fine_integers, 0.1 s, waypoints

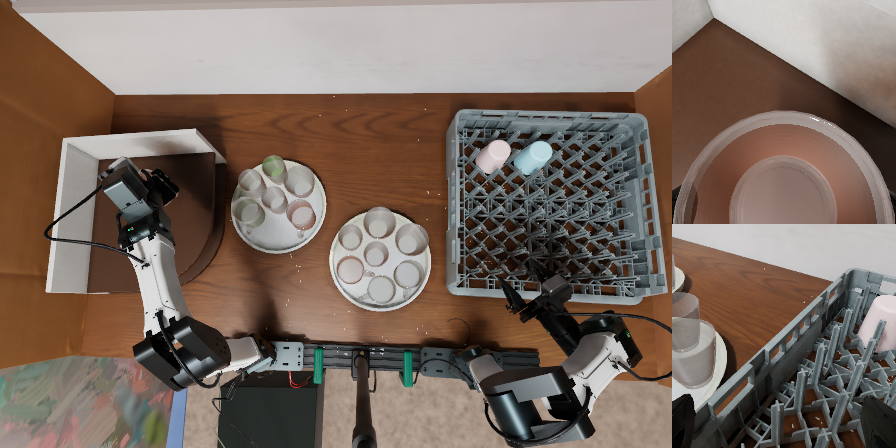R 215 -334 207, 83 50 -25, 52 -85 0, 72. L 397 517 223, 56 49 -67, 66 -75 -1, 71. Camera 146 7 1042, 20 7 -98, 3 -100 -6
21501,-33427,20696,-21713,-6092,-16781,7219,39664,51694,22310,-24610,-9231,-10966,7124

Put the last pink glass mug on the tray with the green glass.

21506,-33423,20696,-21830,-6122,-16727,7270,35907,38027,23603,-26035,-5830,-12707,6082
